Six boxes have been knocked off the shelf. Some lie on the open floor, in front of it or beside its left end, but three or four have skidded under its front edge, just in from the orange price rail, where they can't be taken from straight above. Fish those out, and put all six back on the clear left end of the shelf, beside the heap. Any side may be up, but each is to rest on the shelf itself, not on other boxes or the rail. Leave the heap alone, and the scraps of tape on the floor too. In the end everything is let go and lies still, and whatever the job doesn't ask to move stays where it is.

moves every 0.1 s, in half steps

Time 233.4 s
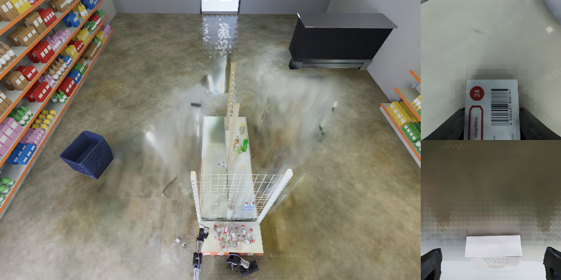C553 R566999344503582557400501504074 L484999404533576555586501448036

R489516512497494503500 L498510491
R491518510497494503500 L498510491
R490518508497496505500 L498510491
R489520502495496505500 L500510492
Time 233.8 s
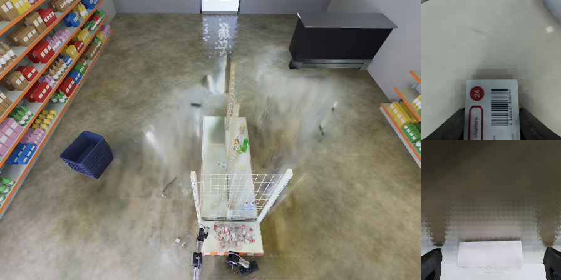C553 R566999347502581559400500503074 L484999404533576555586501448036

R493518496494496501500 L500510492
R498516491492496498500 L498510491
R502518490490496498500 L498510491
R502518490490496498500 L498510491
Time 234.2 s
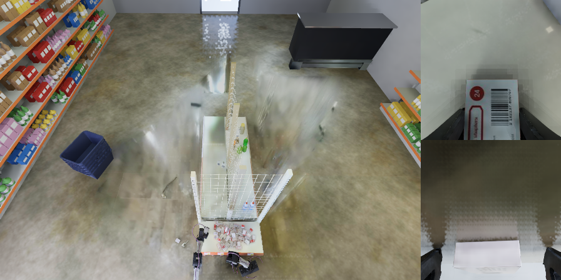C553 R566999347501581559400499502074 L484999404533576555586501448036

R502518490490496498500 L500510492
R502518490490496498500 L500510492
R502518490490498498500 L498510491
R502518490490498498500 L498510491
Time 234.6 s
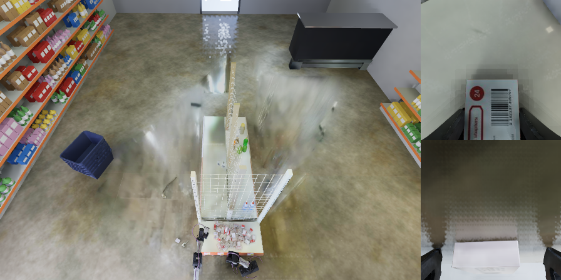C553 R565999347500581559400499502074 L484999404533576555586501448036

R504518491490498498460 L498510491496498499518
R504520491490498498460 L500508492496500499518
R504520491490498498460 L498510491496498501517
R504520491490498498463 L496510491495498503500
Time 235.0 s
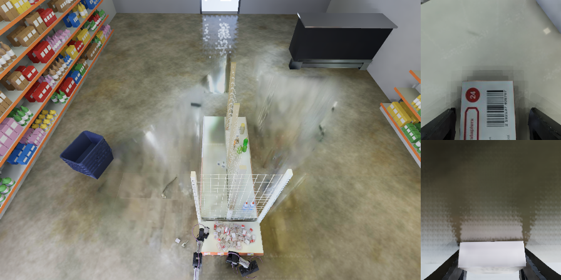C553 R565999347500581559400499501037 L485999404535576555585500447052

R504520491490500498464 L493482488495496503500
R505520489491500496464 L489456485495494503500
R505520489491500496490 L481420475491482504500
R504520491491498496490 L476384463490470506500
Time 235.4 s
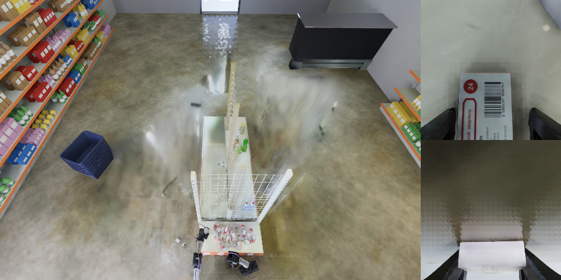C553 R565999347500581559400499501037 L484999401533579552586498450052

R497498469491498496490 L459376457492460506500
R488474448491498496490 L445372464503454507500
R467454420491500496490 L413396469507444506500
R450438408494504501490 L379428472504432507500
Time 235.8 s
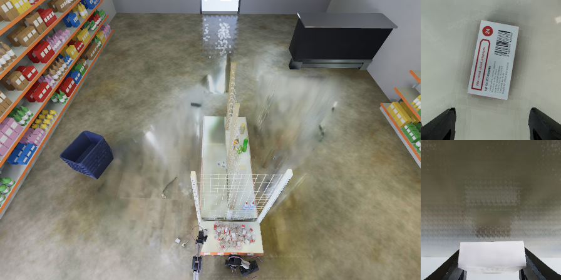C553 R562999341498582558400500497037 L478999392522585549593497464052

R440432404495510497490 L357454479503422507505
R448428406496514491490 L340464489504414507505
R451420421497518487490 L345464496506412508506
R446412434497518485490 L354460499506412508500
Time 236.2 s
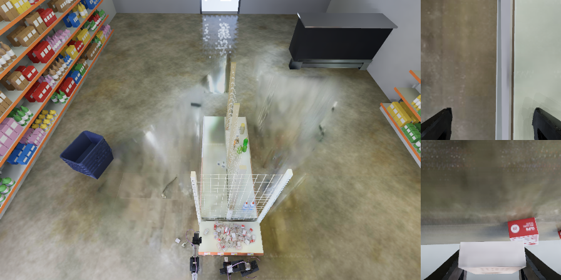C553 R541999324494582557400495496037 L455999383499590543600498505059

R436402456497516485490 L361464504507412506505
R427398470497514487490 L360478502505412505500
R424396490497512485490 L353494504503412503505
R423400504496508483490 L351508504500412502500
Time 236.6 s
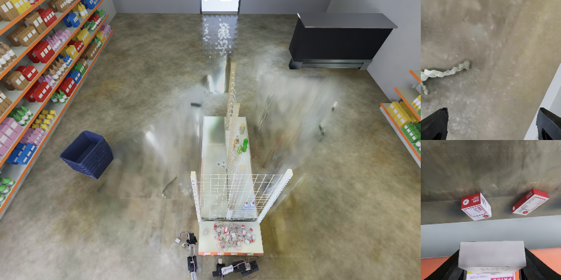C553 R522999318495582556400492502036 L435999380483593533590500544064

R425410523496506481490 L347516503500414502500
R426416542496506481490 L347520503500416502500
R427426565494504480490 L357518503501424502500
R427436582494502480490 L367518506503432503500
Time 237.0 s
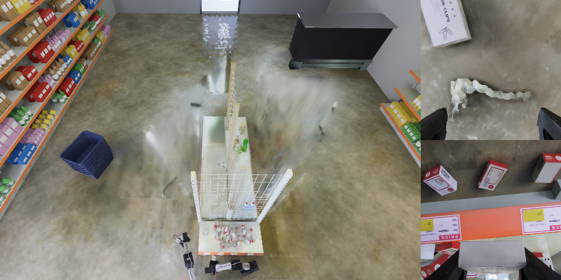C553 R504999326498583556401493507036 L414999378476595519566502575065

R440460607494500482490 L387512508505448505500
R452480624494500482490 L404508514507462506500
R470504635494498482490 L426498519508476508500
R475518640493496486490 L438492527508486510500
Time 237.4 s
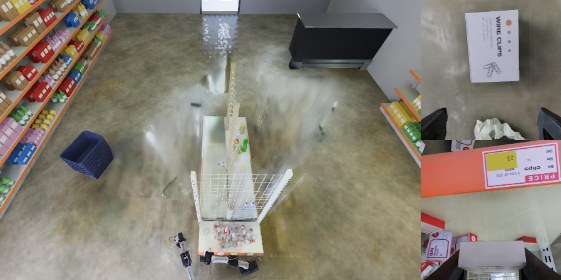C553 R494999347504583556401497512036 L402999376476596512552503585065

R481530633492494490490 L457476527510490511500
R476534628491492494490 L466464529509494512500
R470538608492490498490 L471454526509494512500
R465540595493490503490 L471452526511494513500
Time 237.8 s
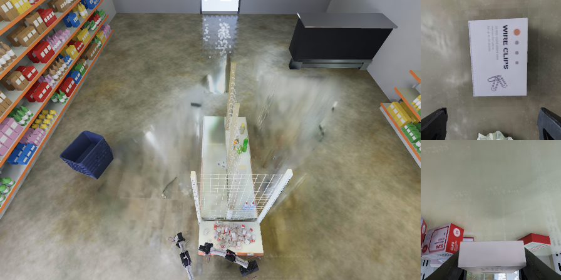C553 R493999367509584554401502514036 L401999376476596511551503586065

R470542565495490503490 L472454524511494513500
R473544545495492503490 L474456525509494512500
R476540523495492505490 L474456525509494512500
R477536511496494507490 L474456525509494512500
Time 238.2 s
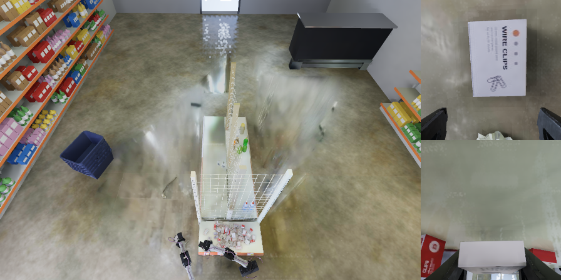C553 R492999376509584553401504511036 L401999377476596511551503586065

R480530506496496507490 L474456525509494512500
R487532503497496505490 L474456525509494512500
R491536502 L477460521510494511500
R494540501 L482468514506496508500
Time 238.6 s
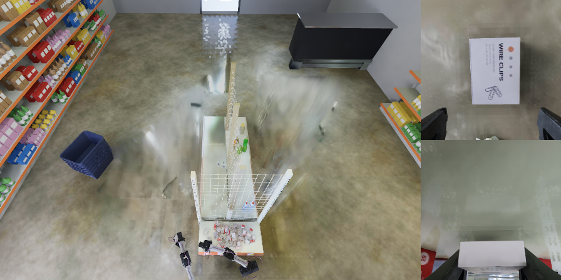C553 R490999376507584554401502510036 L399999378473595513550503587065

R493530503 L488474509505498505500
R493522503 L489476510505498503500
R494518501 L492478508505498503500
R496518501 L492478508505498503500
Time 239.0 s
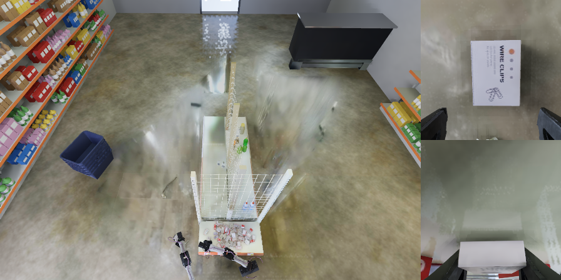C553 R490999376507584554401501510036 L398999379472595513549503587065

R498518501 L492478508505500503500
R498518500 L492478508505500503500
R498518500 L492478508505500503500
R498518501 L492478508505500503500
R498518500 L492478508505500503500
R498518500 L492478508505500503500
R498518501 L492478508
R498518500 L494478509
R498518500 L494480507
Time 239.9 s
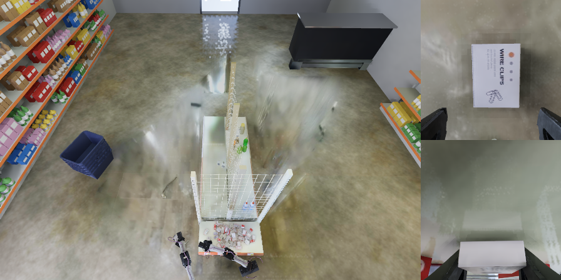C553 R490999376506584554401501510036 L398999379471595514549502587065

R498518500 L497484505
R498518500 L497490503
R498518500 L500492502
R498518500 L500494500
